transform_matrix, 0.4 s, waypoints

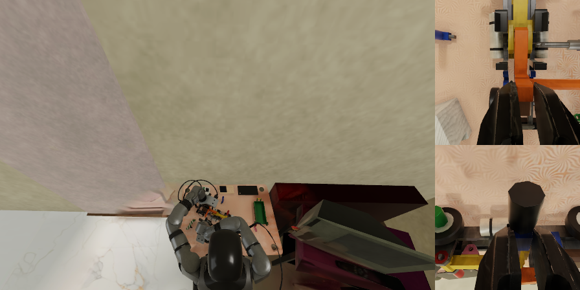R 236 82 62, 37 -17 -91, 38 92 -2, 12. L 318 87 114, -14 -35 -93, -92 38 -1, 12. Camera -55 50 1145, 64 0 -77, 2 -100 2
right matrix: -0.847 0.381 0.371 0.236 0.341 0.924 -0.171 0.082 -0.408 -0.018 -0.913 0.062; gripper: 0.012
left matrix: -0.358 -0.924 -0.135 0.318 -0.857 0.382 -0.345 0.087 0.371 -0.008 -0.929 0.114; gripper: 0.012

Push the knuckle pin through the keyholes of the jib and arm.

right gripper: 0.000
left matrix: -0.357 -0.924 -0.136 0.317 -0.858 0.382 -0.344 0.087 0.370 -0.006 -0.929 0.109; gripper: 0.000
